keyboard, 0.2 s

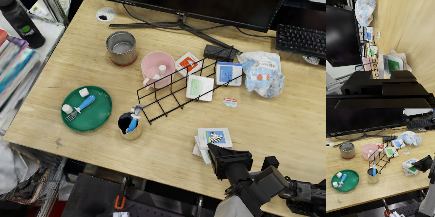R 145 662 167, -12 49 86, 6 87 -49, 11. Camera 753, 0 91 41, 100 0 0

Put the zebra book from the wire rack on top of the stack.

> a1 f1 x4
